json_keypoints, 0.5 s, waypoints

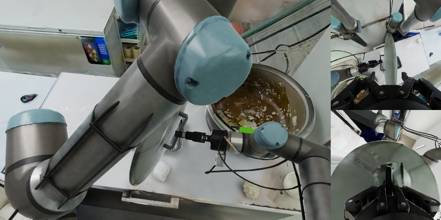R 426 20 323, -10 99 -6, -46 1 89, 21. L 430 30 572, 4 17 -99, 21 96 17, 87. Camera 78 -34 989, 54 16 -83, 29 -96 0
{"right": {"points": [437.7, -98.9, 330.3, 435.6, 20.2, 305.1, 416.6, 20.5, 341.7]}, "left": {"points": [425.4, 10.2, 690.1, 441.2, 81.8, 581.0, 418.6, -21.3, 562.7]}}

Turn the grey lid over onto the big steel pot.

{"right": {"points": [404.4, -112.9, 366.8, 423.7, 2.3, 337.6, 422.3, 5.8, 357.2]}, "left": {"points": [425.4, 10.3, 690.3, 441.3, 82.2, 581.3, 418.7, -21.3, 562.8]}}
